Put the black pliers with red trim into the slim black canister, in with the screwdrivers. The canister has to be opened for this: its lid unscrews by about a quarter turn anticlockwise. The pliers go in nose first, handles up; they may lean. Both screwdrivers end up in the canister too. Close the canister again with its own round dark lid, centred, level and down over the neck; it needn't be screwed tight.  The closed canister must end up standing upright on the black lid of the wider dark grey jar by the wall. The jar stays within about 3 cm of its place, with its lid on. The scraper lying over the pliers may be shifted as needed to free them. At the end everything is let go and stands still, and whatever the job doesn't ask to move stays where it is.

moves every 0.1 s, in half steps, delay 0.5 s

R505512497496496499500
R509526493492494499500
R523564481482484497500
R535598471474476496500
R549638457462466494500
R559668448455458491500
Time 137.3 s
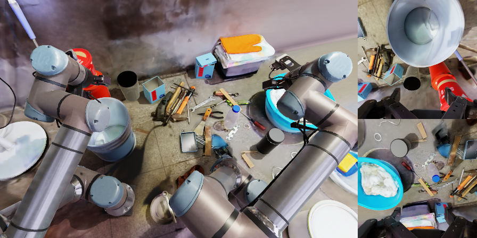C561 R603660377501587549400501501087 L420662381500587549400500500088

R566688441449454490500
R570700438445450489500
R570700438447454490500
R570696442449456492500
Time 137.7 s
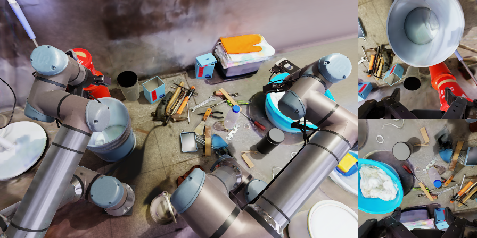C561 R607668375499591542400502493087 L420662381500587549400500500088

R560676453459468494500
R551654461467476493500
R539620474477486494500
R527590482485492496500
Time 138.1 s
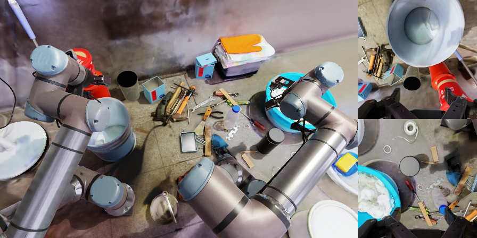C561 R614688369498597524403503476087 L420662381500587549400500500088

R518558489490496496500
R509534493494498499500
R505518497
R502508498
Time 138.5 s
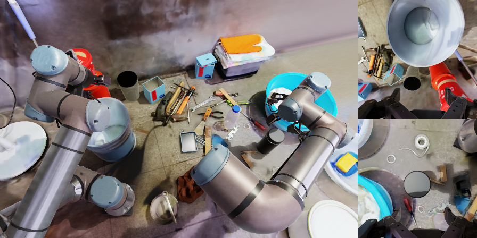C561 R622712363499600504408501461087 L420662381500587549400500500088

R500504498
hold
hold
hold
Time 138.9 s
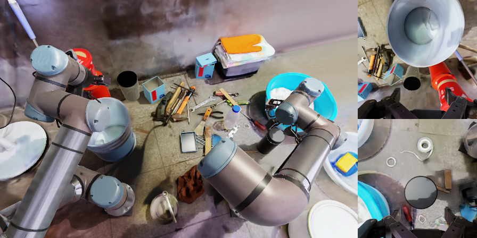C561 R624718362500600500408500460087 L420662381500587549400500500088

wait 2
R502510500
R502520500
R502540500
R504556499
R508560489
R511560481
R515544470
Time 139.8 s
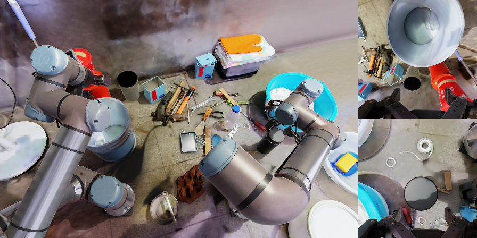C561 R624719361500600500409500459087 L420662381500587549400500500088

R518530460
R518518460
R516510464
R512504474
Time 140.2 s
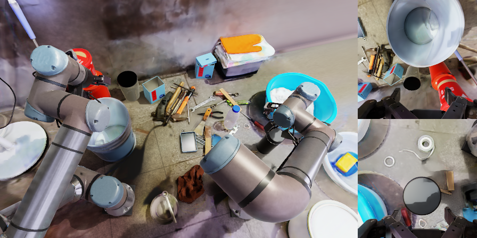C561 R625726361500600500409500459087 L420662381500587549400500500088

R509502483
R505500491
R503500494
R500498498500500500460
